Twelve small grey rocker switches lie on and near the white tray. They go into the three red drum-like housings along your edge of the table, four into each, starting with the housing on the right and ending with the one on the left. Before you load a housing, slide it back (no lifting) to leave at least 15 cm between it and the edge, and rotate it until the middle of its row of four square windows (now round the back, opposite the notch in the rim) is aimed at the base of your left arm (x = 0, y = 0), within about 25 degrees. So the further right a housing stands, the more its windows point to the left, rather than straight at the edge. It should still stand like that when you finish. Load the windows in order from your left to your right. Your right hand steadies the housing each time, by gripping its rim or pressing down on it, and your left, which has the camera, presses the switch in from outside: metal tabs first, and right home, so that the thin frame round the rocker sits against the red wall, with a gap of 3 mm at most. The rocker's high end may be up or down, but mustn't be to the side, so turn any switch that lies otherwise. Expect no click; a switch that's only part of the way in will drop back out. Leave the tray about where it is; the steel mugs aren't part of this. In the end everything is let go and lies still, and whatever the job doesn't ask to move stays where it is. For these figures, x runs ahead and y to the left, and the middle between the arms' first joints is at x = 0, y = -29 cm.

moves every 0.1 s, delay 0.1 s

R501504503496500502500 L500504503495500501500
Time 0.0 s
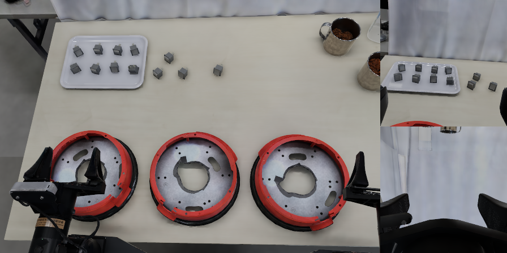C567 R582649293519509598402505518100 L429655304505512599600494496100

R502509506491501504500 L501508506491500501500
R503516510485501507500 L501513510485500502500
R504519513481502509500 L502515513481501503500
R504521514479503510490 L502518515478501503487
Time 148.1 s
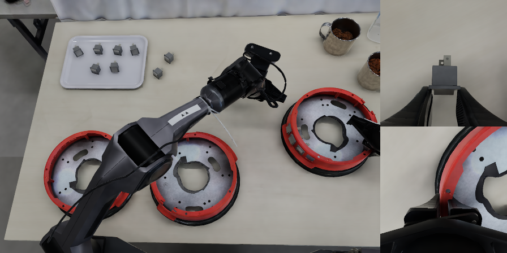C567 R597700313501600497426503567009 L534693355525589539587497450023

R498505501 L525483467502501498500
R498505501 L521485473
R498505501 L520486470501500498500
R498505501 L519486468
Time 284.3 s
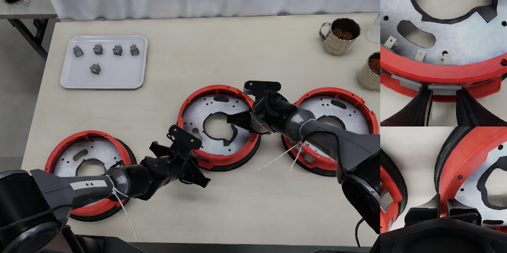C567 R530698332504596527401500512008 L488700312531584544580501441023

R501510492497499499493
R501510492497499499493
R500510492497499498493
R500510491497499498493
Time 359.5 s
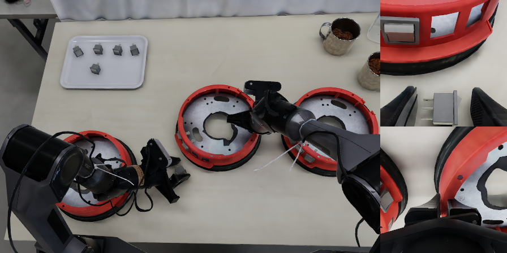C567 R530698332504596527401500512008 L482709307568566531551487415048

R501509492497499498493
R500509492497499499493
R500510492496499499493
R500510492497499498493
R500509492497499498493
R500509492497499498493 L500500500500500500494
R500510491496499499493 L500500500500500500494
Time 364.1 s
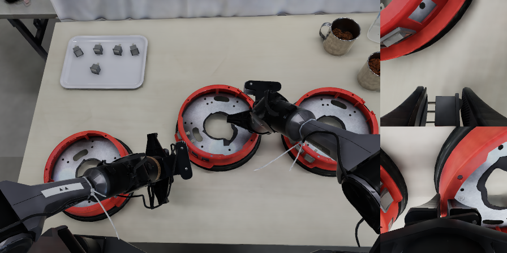C567 R530698332504596527401500512008 L473700306515594532511531405032

R501509492497499498493 L496506479491511523500
R501509492497499498493 L496508480491511524500
R500510492496499499493 L497509481491511524500
R500510492496499499493 L497509482490510524500
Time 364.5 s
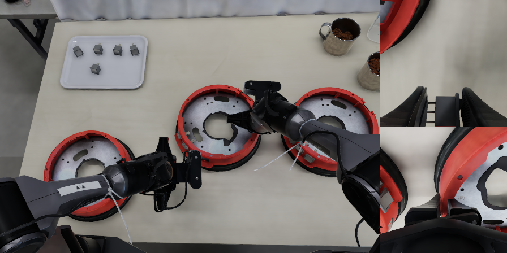C567 R530698332504596527401500512008 L473700301496597524493523403032

R500509492497499498493 L497509483490510524500
R501509492497499498493 L496509482490510525500
R500509492497499498493 L496510481491510525500
R500509492497499499493 L497513484492508519500
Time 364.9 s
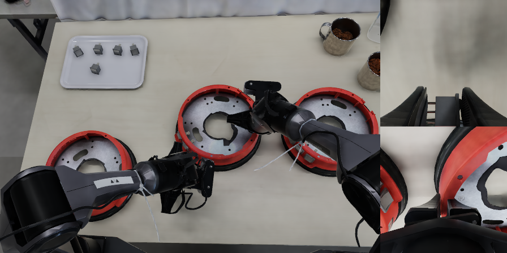C567 R530698332504596527401500512008 L473702297473595516479511403032

R500509492496499499493 L497515488494505514500
R500510492497499498493 L497515491496503509500
R500509492497499498493 L497513492497503507500
R500509492497499498493 L497511493497503506500
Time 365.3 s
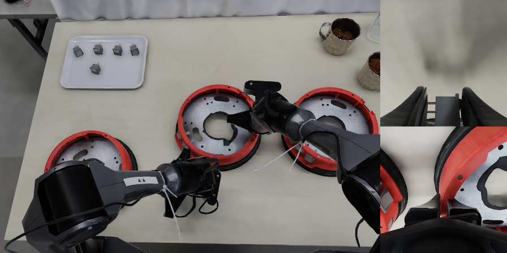C567 R530698332504596527401500512008 L473706295464592513474504403032

R500509492497499499493 L498511494497502505500
R500510491496499499493 L498511495498501504500
R500510491496499498493 L498509495498501503500
R500509492497499498493 L499508496
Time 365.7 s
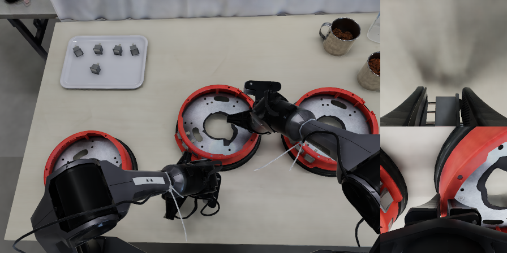C567 R530698332504596527401500512008 L472708294462591512473502404032

R501509492497499498493 L500508496
R500510492496499499493 L500507496
R500510491496499499493 L499505496
R500509492497499498493 L499504496499501501515
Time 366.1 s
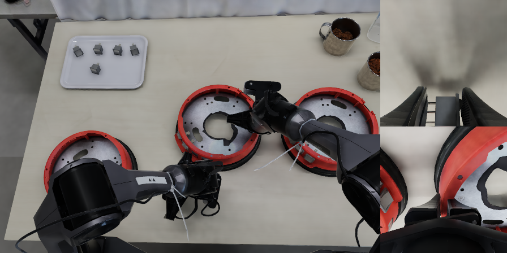C567 R530698332504596527401500512008 L472709294462592512473502404032

R501509492497499498493 L499504496499501502515
R500509492497499498493 L499504497499501501509
R500510492496499499493 L499503498
R500510492496499499493
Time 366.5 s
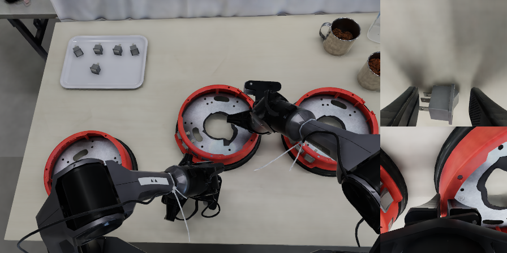C567 R530698332504596527401500512008 L473710293461591512472501404046

R500509492497499498493
R501509492497499498493
R500509492497499498493
R500510492496499499493
R500510491496499499493
R500509492497499498493
R500509492497499498493
R500509492497499498493
R500509492497499499493
R500509492496499499493
R500510492496499498493
R501509492497499498493
R500509492497499498493
R500509492497499499493
R500509492496499499493 L502493499
R500510491496499498493 L504487498
R500509492497499498493 L505479498501499500500
R500509492497499498493 L507471499503497499500
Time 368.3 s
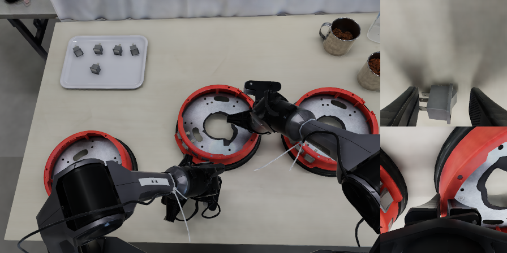C567 R530698332504596527401500512008 L473709293460591512472500404046

R500510492497499499493 L505472501507491495500
R500510492496499499493 L502475501510486493500
R500509492496499498493 L500481502512482491500
R500509492497499498493 L497486501513481490500
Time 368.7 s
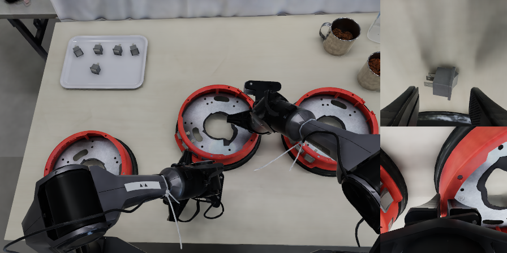C567 R530698332504596527401500512008 L474702293464592515484510402046

R501509492497499498493 L497490502513481490500
R500509492497499499493 L499492503514481488500
R500510492496499499493 L500493504513481487500
R500509492496499498493 L501493504513481486500
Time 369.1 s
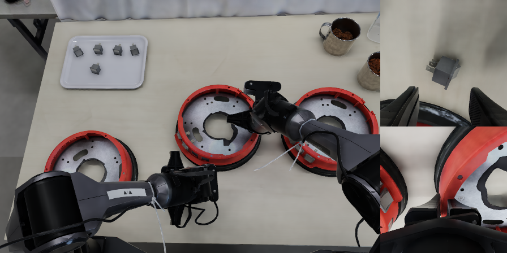C567 R530698332504596527401500512008 L472700292469593521506524403046

R501509492497499498493 L501494503512481486500
R501509492497499498493 L501495503511481486500
R500509492497499499493 L501496502510481485500
R500509492497499499493 L501496502510481485500
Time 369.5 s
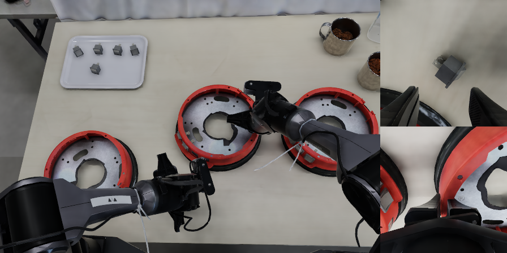C567 R530698332504596527401500512008 L471700292476593526530533410046

R500510492496499498493 L501496501509481484500
R500510492497499498493 L501496501509480484500
R500509492497499499493 L502497500508480483500
R500509492497499499493 L502497500507481483500
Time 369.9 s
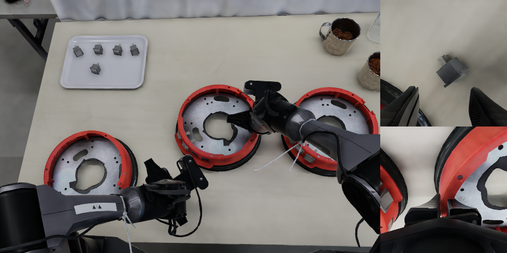C567 R530698332504596527401500512008 L470700292483594531553535423046

R500510491496499498493 L502497499506481483500
R500510492497499498493 L502497498505481483500
R500509492497499499493 L502498497504481482500
R500509491496499499493 L502498497504481482500
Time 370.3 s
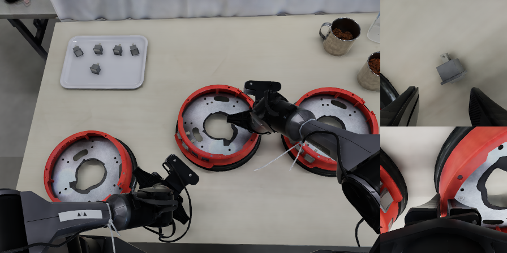C567 R530698332504596527401500512008 L469700290491594533574529439046

R500510491496499498493 L502498496503481482500
R500509492497499498493 L503498496502481482500
R501509492497499498493 L503498495501481482500
R500509492497499499493 L502498495500482482500
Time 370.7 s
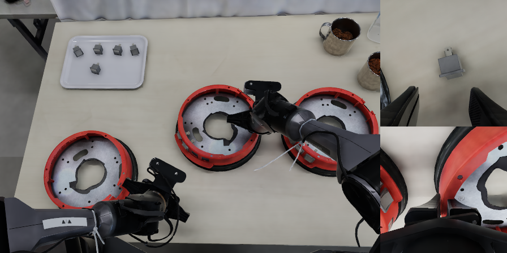C567 R530698332504596527401500512008 L468701288500594535589516457046

R500510491496499499493 L503498496500487487500
R500509492497499498493 L503497497500490489500
R500509492497499498493 L503497498500492490500
R501509492497499498493 L503497499500494492500
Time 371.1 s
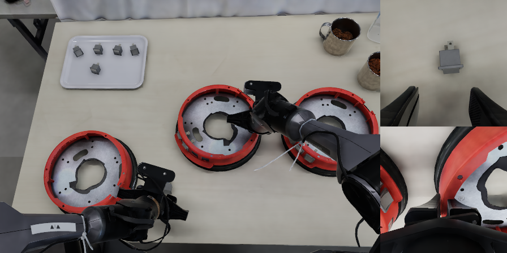C567 R530698332504596527401500512008 L467702286506594535595506470046

R500509492497499499493 L504496500501497495500
R500510492496499499493 L504496501501499497500
R500510491496499498493 L504496502
R500509492497499498493 L504496502
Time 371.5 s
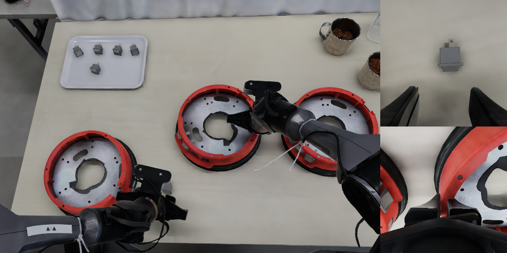C567 R530698332504596527401500512008 L468702286507593535596503472046

R501509492497499498493 L503496502
R500510492496499499493 L503496502
R500509492497499499493 L502497501
R500509492497499499493 L502498501
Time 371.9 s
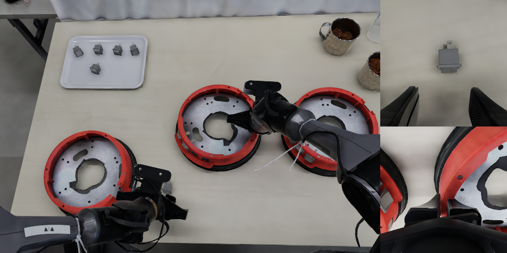C567 R530698332504596527401500512008 L468701286508593536596502472046

R501510492497499498493
R501510492497499498493
R500509492496499499493
R500509492496499499493
R500509492497499499493
R501509492497499498493
R500509492497499498493
R500509492497499498493
R500510492496499499493 L503507504498496500500
R500510492496499499493 L505512508496493500500
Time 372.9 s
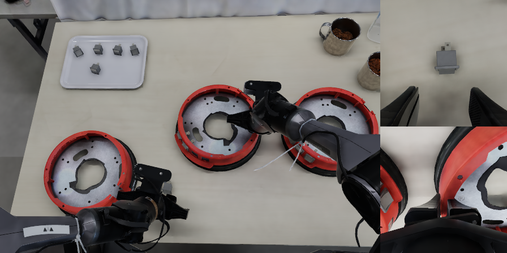C567 R530698332504596527401500512008 L469701287509593536596501473046

R500509492497499498493 L506515509495492500500
R501509492497499498493 L504515506496495501494
R500509492497499498493 L501515503498497501494
R500510492496499499493 L499514502
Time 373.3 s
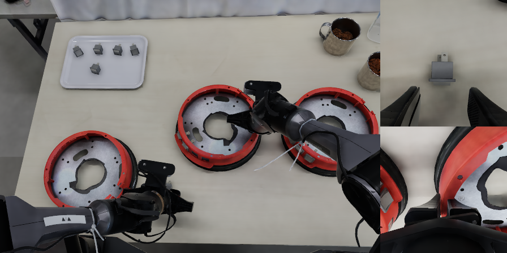C567 R530698332504596527401500512008 L471705289507594533598500479040

R500510491496499499493 L498513502
R500509492497499498493 L496511500
R501509492497499498493 L495512499
R501509492497499498493 L494513499
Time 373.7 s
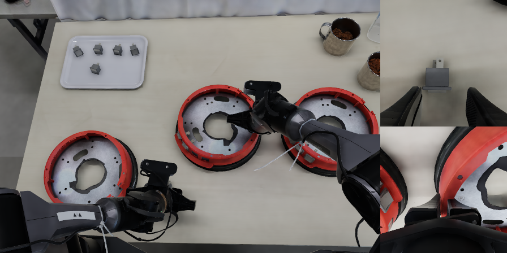C567 R530698332504596527401500512008 L472707290508594533598499479040

R500510492497499499493 L494512498
R500510492496499499493 L494509498
R500509492496499498493 L493507498
R500509492497499498493 L493506498
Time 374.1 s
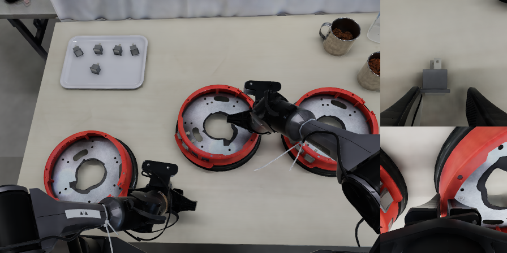C567 R530698332504596527401500512008 L473708290509594533598498479040

R500509492497499498493 L493506498498500503500
R500509492497499499493 L493506498498500503500
R500509492497499499493 L494505498
R500510492496499498493 L496503498
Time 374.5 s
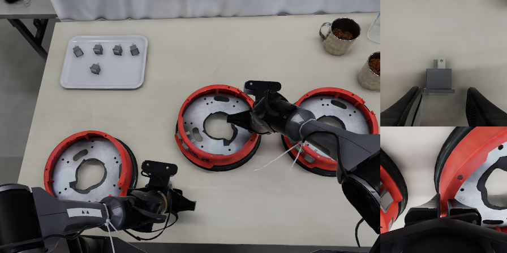C567 R530698332504596527401500512008 L471710290508594532598499479040

R500510492497499498493 L498502499
R500509492497499499493
R500509491496499499493
R500510491496499498493
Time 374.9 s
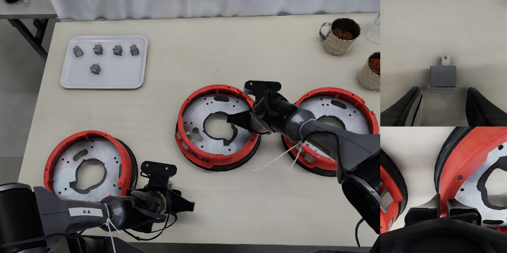C567 R530698332504596527401500512008 L471710290507595532598500479040

R501509492497499498493
R501509492497499498493
R500509492497499499493 L500500500500500500494
R500509492497499499493 L500500500500500500494
R500510492496499498493 L500500500500500500488
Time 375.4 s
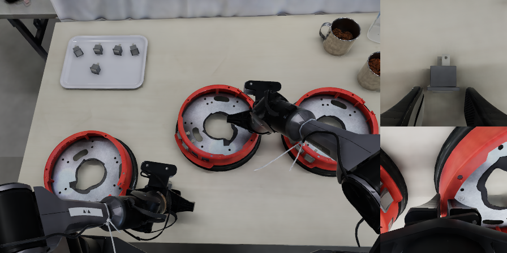C567 R530698332504596527401500512008 L471710290507595532598500479035

R500509492497499499493 L500500500500500500488
R500509492497499499493 L500500500500500500488
R500510492497499498493 L500499500500500499488
R500509492497499498493 L500500500500500500488
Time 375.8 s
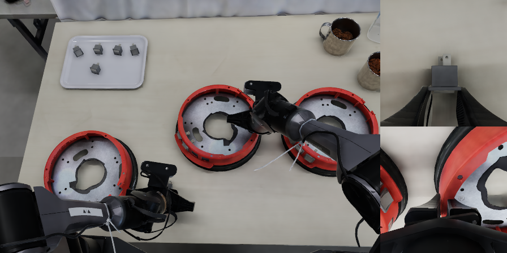C567 R530698332504596527401500512008 L471710290507595532598500479024

R500509492496499499493 L500500500500499500494
R500509492496499499493 L500500500500499500494
R500509492497499498493 L500495500500500500494
R501509492497499498493 L500491500500500500504
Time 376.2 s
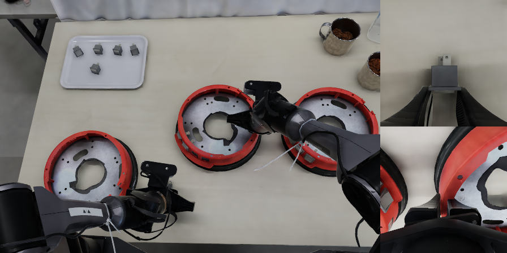C567 R530698332504596527401500512008 L471710289507595531598500479024

R501509492497499498493 L503479503501501500500
R500509492497499499493 L506468507502502500500
R500509492496499499493 L518459517503509499500
R500509492497499498493 L527456524502516500500
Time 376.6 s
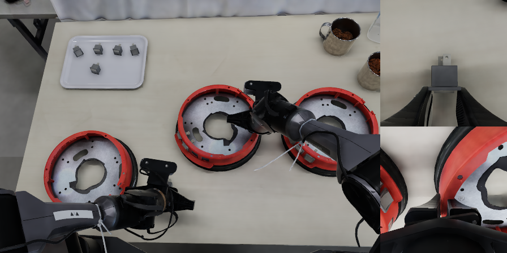C567 R530698332504596527401500512008 L472703291507595532597500476024

R500509492497499498493 L530467528503519500500
R500509492497499498493 L526479525503518500500
R500510491496499498493 L520489521503514500500
R500510492496499499493 L516494517502511500500
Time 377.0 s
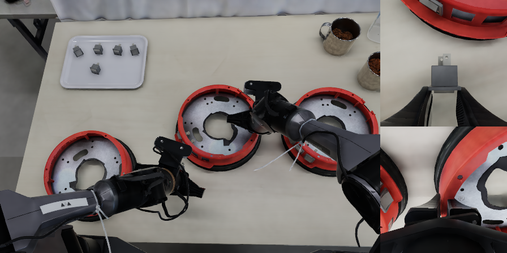C567 R530698332504596527401500512008 L480695300512594532591502458024

R500509492497499499493 L513500512501507499500
R500509492497499498493 L511504509501504498500
R501509492497499498493 L509505507
R500510491496499499493 L509505506
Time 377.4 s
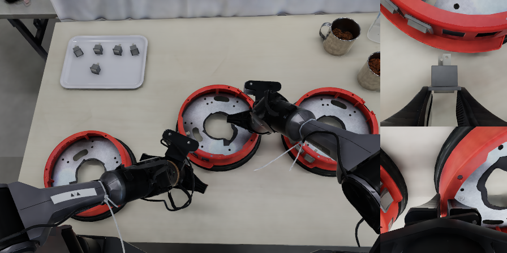C567 R530698332504596527401500512008 L482697302514594531588502453024

R500510491496499499493 L508505506
R500509492497499498493 L507504505
R501509492497499498493 L507501507
R500509492497499498493 L507499508
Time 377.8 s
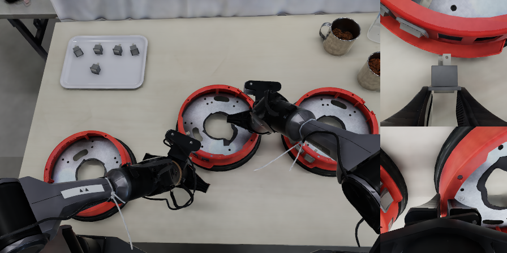C567 R530698332504596527401500512008 L483699303514594530588502453024

R500509492497499499493 L507497507
R500510491496499499493 L507496505
R500510492496499498493 L506496504
R500509492497499498493 L506496503
